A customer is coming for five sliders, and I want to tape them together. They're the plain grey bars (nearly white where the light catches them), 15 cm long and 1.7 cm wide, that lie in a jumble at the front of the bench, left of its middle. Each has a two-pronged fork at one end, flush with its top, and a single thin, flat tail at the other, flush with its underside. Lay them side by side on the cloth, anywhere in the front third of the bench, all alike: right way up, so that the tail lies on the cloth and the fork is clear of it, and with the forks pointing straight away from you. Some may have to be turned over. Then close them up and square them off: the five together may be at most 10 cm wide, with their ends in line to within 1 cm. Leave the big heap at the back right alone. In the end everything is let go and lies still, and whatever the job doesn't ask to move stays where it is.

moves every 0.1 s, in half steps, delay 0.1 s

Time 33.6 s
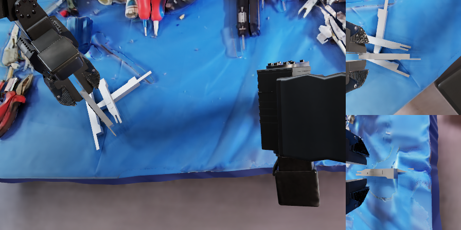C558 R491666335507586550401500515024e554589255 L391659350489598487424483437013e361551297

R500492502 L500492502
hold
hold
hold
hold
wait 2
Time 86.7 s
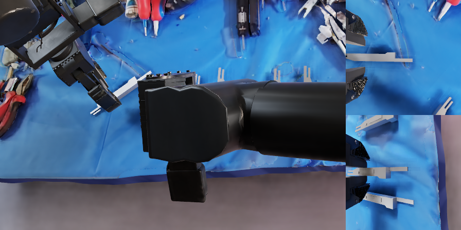C558 R455668341507586551401500515014e527591274 L400671351500600499548499412038e362568299

L500508498
hold
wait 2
R500508498e498504500
R500522498e496510499
R499528496e495512497
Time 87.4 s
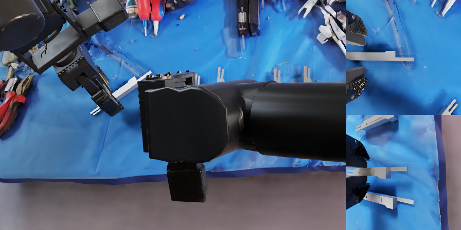C558 R455669341507586551401499514014e527591274 L400672351500600499548499412038e362569299

R501520496e498508498
R500508498
hold
hold
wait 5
R502502498498500500514 L498500500500500500462
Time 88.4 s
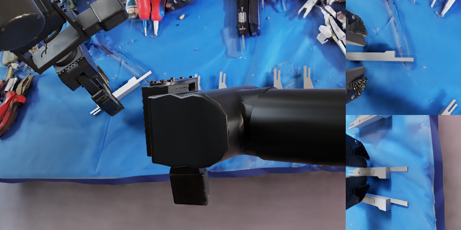C558 R455671341507586551401500515014e526592274 L400672351500600499548499412034e362569299

R502500498498500500512 L500500500500500500462
R500500500500500500510 L498500500500500500471
L498500500500500500487
L500500500500500500487
L500500498500500500487
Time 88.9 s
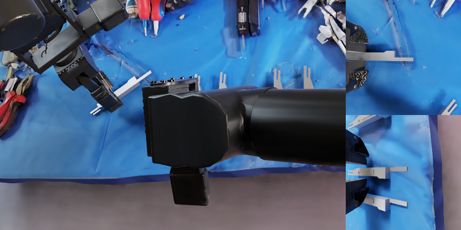C558 R455672341507586550401500515024e526592274 L400672351500600499548499412014e362569299

L500500498
R500488500 L500488500
R500476500 L500478500
R501466504 L500470502
R501466504 L500470502
R500470502 L502472502
R498482502 L502484502
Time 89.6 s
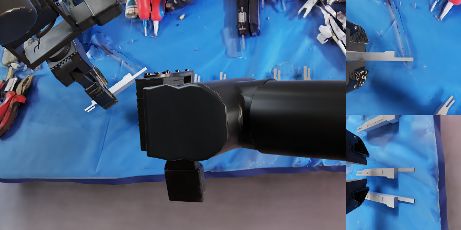C558 R455665340507586550401500515024e527590274 L400667351500600499548499412014e361567299

R500492502 L502492502e504486501
L502496500e504488501
L501496504
L501498504
hold
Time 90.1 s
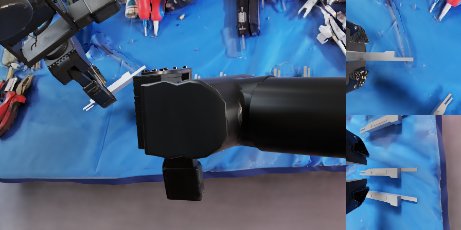C558 R455664341507586550401500515024e528589274 L400666351500600499548499412014e361565299

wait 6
R498502498498502502500e500502500
R495504495493506507500e500506498
R492508487486512513500e501512496
R487512482479518520500e501520492
R482512477472524527500e502526489
